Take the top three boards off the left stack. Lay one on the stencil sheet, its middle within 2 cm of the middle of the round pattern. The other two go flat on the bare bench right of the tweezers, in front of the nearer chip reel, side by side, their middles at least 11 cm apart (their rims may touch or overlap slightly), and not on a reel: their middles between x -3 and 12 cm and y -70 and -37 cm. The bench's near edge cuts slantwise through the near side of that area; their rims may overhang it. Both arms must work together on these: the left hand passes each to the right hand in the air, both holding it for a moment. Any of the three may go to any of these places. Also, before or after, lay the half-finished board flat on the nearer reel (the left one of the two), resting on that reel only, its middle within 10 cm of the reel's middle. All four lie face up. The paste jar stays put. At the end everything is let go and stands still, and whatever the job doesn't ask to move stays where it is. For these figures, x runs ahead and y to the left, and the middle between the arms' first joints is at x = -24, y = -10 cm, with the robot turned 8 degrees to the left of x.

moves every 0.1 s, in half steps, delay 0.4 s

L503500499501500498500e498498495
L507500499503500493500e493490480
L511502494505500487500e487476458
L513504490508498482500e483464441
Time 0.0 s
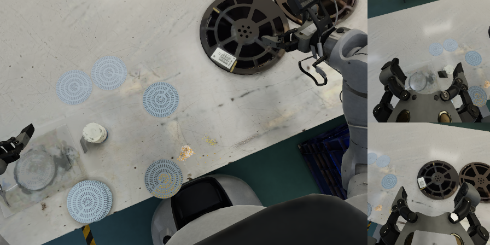C580 R561646341450557565579499561121e620661247 L400640273485554583599502517121e425654161

L515508489507494477500e479450431
L516512487504490474500e475434429
L514518486501488470500e471420434
L512526488499484471500e469412444
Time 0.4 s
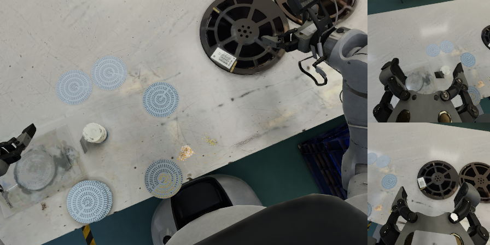C580 R561646341450557565579499561121e620661247 L402640273489552585598493517121e423651156

L507540488492478473500e468406457
L507550488487478475500e467404475
L504560484484478480500e468408489
L504566480480478485500e471418501
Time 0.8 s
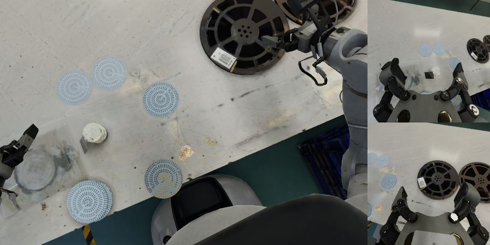C580 R561646341450557565579499561121e620661247 L405641271493549587593471524121e418637143

L509568478479480489500e475432513
L508560480481484494500e477446519
L510548480483488495500e484460517
L507530488490494498500e491478511
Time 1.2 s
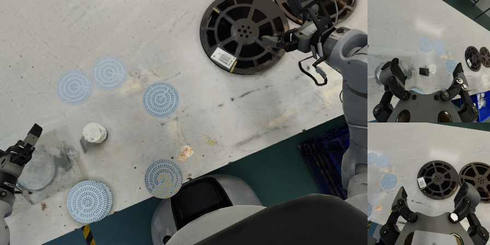C580 R561646341450557565579499561121e620661247 L405651269487558581580458543121e412619139

L504510495e496492505
hold
hold
hold
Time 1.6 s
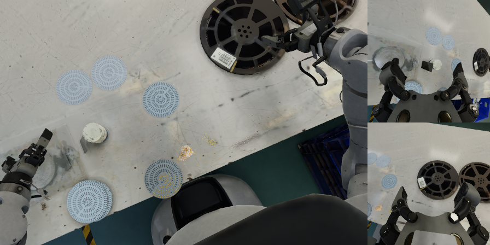C580 R561646341450557565579499561121e620661247 L406662265481568571572460557121e408609141

hold
hold
hold
hold
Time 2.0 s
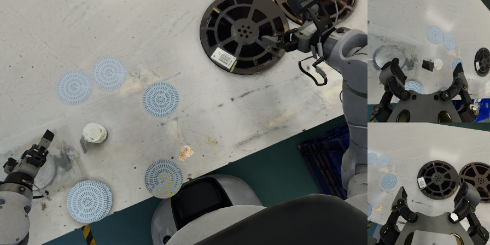C580 R561646341450557565579499561121e620661247 L406663264481568570572461558121e408608141

L504506491498492495500
L506512481496484490500
L509524467494472482500
L509530458495462476500
L513536458495462474500
L512536460495462476500
L513540462495462476500e509522493
L514540467495462474500e503508499
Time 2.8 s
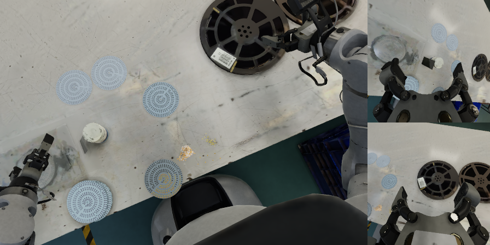C580 R561646341450557565579499561121e620661247 L407666259476573564557457570121e409611140

L510548465493462475500
L508552471492462477500
L508554480495462476500e498520514
L504554486495462476500e491508522
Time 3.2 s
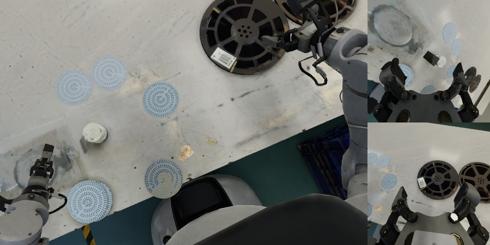C580 R561646341450557565579499561121e620661247 L408673252473579556530452582121e412617138

L498558488492462477500
L497558497493462475500
L500552506495464476500e492524536
L497544512495468481500e489518537
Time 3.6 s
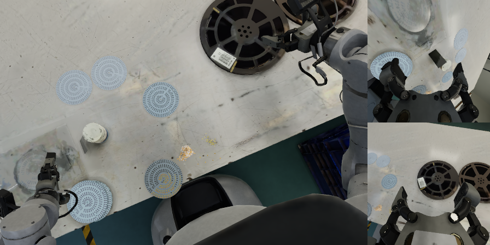C580 R561646341450557565579499561121e620661247 L411683245474586544496453588121e412621139

L494534510495478487500
L497528512498482488500
L498522510500490494500
L499518508e492496514
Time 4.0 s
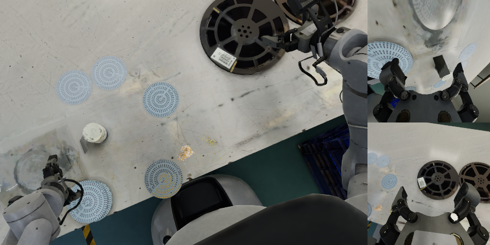C580 R561646341450557565579499561121e620661247 L411695244479592533463462585121e411627145

L498510504e489488511
L496502500
hold
hold
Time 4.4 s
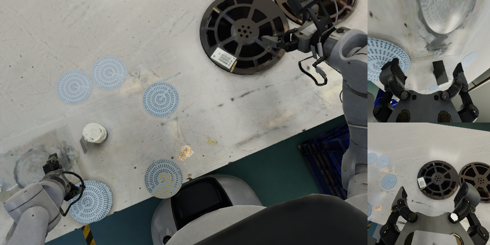C580 R561646341450557565579499561121e620661247 L410701246482594528450467580121e412632149

hold
hold
hold
hold
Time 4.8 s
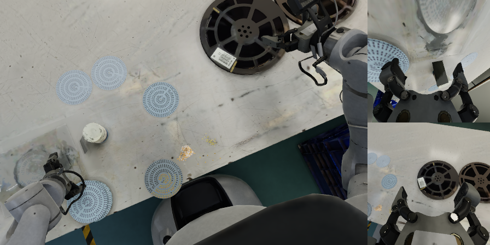C580 R561646341450557565579499561121e620661247 L410702246482594528450467580121e410630150

L504502495
L508504492
L510504491
L506502496
L501504498e492488503
L500506500e491488505
L498508499
L497508501
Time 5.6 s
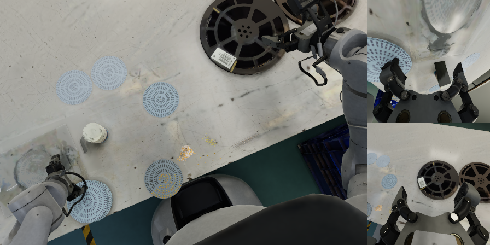C580 R561646341450557565579499561121e620661247 L411703245483594528450467580121e411630149

L497508501
L500500500
L500500500
hold
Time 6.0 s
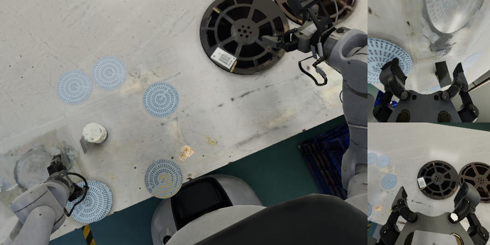C580 R561646341450557565579499561121e620661247 L411704245482594528450467580121e410629150

hold
L498494504
L495488507
L489488517
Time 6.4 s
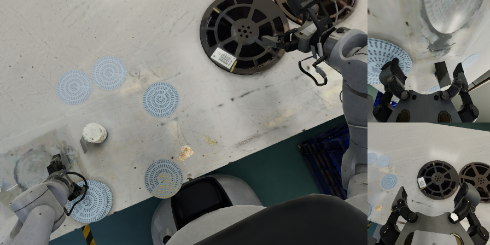C580 R561646341450557565579499561121e620661247 L411704245482594528450467580121e410629150

L485494522
L486498522
L490498518e492496514
L492498514e490490513
